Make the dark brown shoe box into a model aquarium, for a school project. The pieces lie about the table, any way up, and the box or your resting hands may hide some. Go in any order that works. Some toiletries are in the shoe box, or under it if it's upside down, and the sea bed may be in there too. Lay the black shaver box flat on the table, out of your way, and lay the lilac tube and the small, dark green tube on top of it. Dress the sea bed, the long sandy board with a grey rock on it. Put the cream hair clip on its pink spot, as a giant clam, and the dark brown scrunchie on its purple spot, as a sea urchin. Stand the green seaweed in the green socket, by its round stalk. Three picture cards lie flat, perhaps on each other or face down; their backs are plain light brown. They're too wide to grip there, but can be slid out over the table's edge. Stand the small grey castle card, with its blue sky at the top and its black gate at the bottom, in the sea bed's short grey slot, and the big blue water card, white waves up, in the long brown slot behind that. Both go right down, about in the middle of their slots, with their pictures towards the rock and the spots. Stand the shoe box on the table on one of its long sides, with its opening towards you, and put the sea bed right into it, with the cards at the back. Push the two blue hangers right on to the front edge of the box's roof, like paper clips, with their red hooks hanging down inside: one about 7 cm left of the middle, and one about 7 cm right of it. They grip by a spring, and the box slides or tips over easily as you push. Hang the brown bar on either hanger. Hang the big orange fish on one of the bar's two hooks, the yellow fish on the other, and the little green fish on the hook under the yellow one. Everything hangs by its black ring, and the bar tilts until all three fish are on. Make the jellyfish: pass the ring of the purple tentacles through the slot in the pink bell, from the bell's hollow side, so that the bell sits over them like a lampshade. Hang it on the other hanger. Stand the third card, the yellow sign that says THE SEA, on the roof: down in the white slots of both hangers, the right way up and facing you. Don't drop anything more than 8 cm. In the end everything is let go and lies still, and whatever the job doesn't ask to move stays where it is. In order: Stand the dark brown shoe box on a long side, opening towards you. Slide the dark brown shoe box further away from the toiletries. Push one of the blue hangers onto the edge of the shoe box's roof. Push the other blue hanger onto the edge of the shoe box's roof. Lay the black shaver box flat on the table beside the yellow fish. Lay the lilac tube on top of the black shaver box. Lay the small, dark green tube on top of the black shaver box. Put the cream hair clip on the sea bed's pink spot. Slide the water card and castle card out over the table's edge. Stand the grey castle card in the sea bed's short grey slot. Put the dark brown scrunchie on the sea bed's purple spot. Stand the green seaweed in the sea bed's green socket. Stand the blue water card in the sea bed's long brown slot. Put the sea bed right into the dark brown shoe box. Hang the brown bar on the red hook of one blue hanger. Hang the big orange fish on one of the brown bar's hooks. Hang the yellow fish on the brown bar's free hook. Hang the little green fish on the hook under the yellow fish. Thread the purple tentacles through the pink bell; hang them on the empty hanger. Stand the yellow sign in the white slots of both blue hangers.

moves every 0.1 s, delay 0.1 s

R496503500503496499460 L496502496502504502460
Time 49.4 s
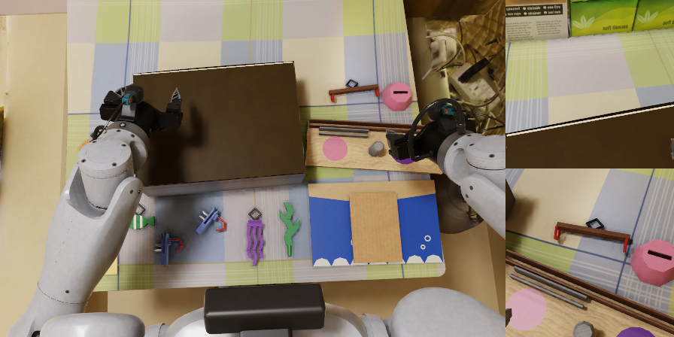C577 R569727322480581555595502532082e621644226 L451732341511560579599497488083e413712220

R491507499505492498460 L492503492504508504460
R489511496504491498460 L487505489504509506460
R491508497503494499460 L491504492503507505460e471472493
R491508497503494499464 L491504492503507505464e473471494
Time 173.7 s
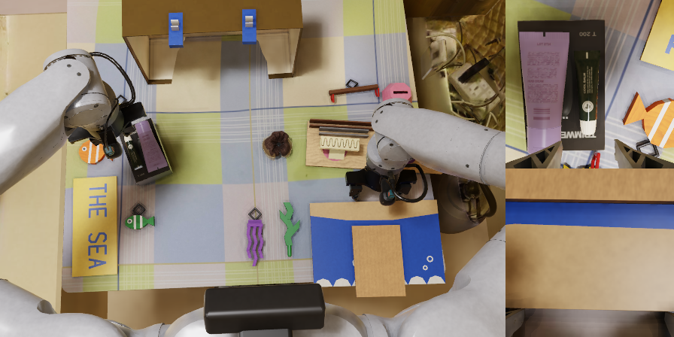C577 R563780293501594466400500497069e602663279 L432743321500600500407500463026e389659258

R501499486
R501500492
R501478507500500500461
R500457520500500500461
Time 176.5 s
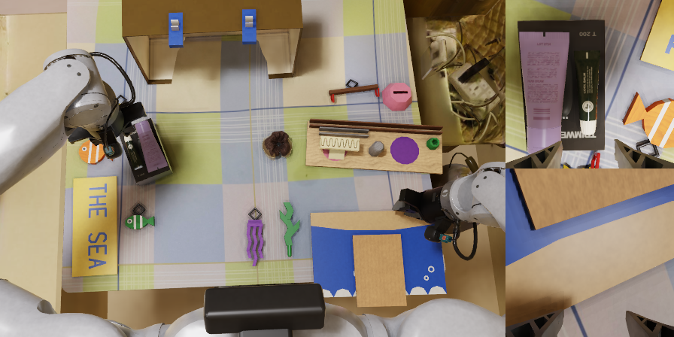C577 R576770285457590505414458528030e621656232 L432743321500600500407500463026e389659258

R515480480514511508500e489490436
R514480476512510507500e484489441
R511480474511508506500e481489446
R508480476510507504500e479489453
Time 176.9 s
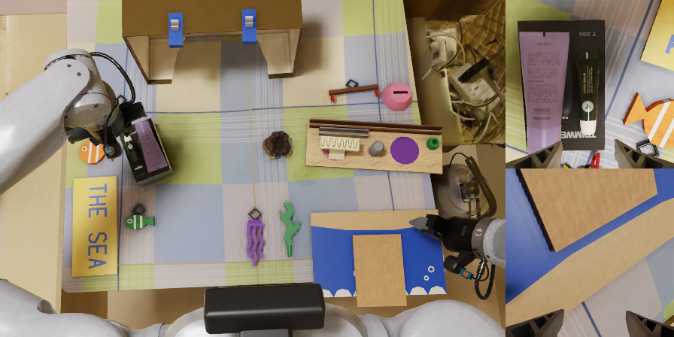C577 R581762277448581528424442528030e618653208 L432743321500600500407500463026e389659258

R506482478508506503500e480490461
R504485482506504503500e482492470
R503489486504503502500e486494478
R502493491503502500500e491496486
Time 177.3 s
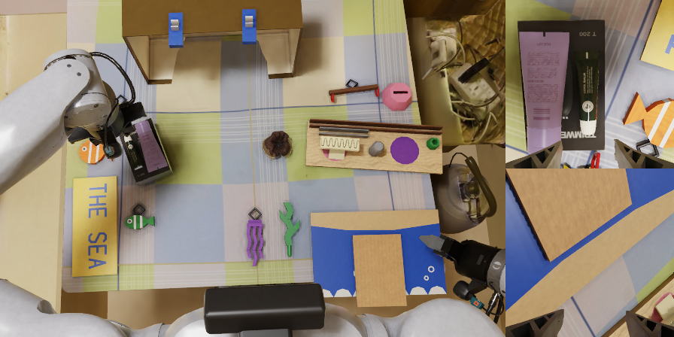C577 R582755270446574539429435525030e612649194 L432743321500600500407500463026e389659258

R502497496e495497494
R501499498
hold
hold
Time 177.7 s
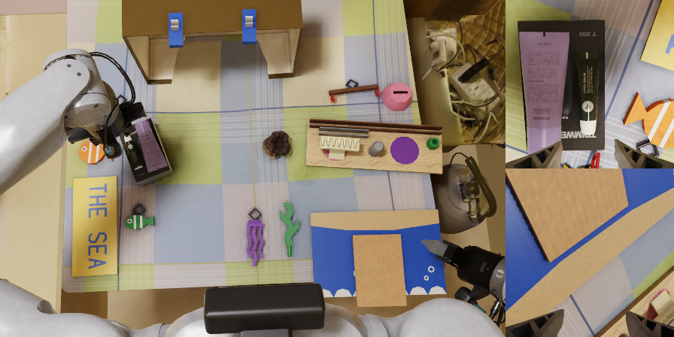C577 R583754268446574541429434525030e610648190 L432743321500600500407500463026e389659258

hold
R504500500501503501500e498501498
R513501502504508502500e494504492
R527503502508516502500e488508484
R540504499512524502500e481513476
R549506490515530503500e474518471
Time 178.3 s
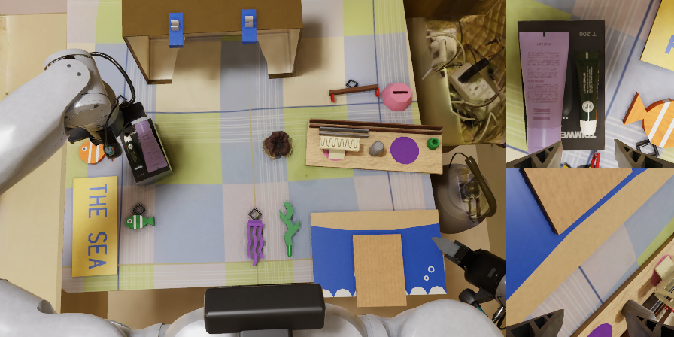C577 R590754270452567556435429529030e606651186 L432743321500600500407500463026e389659258

R553510478518534502500e467525468
R548516464519535500500e461532468
R535524451519535499500e455538471
R515531442517534498500e450543476
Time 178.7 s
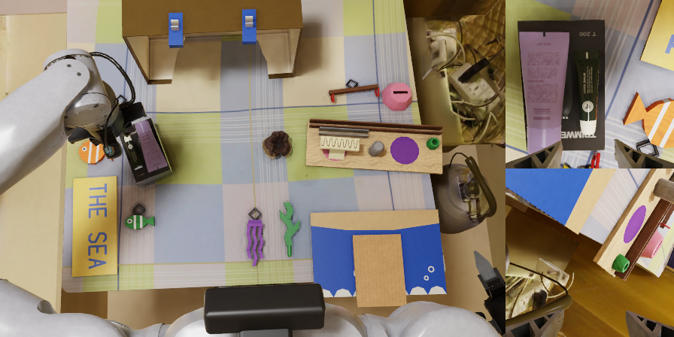C577 R610758261485546588452419534030e593661174 L432743321500600500407500463026e389659258

R490538440514531498500e446545483
R464542445512527498500e445546490
R441543455509522498500e445546498
R423539469506517498500e446542504
